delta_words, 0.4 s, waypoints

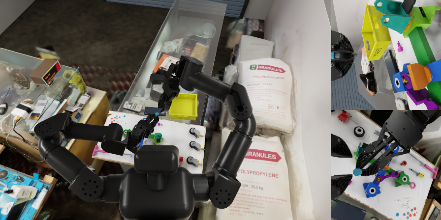R 6 879 584, -32 89 -31, -38 18 91, 30. L -32 943 563, 38 47 79, -86 -12 49, 9. Camera 1091, 2 84 55, 100 -3 0

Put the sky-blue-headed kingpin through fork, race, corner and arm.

R right 1 up 4 away 5 tipnear 1 cw 3 close 1 L right 11 up 4 near 4 tipaway 3 cw 1 close 9
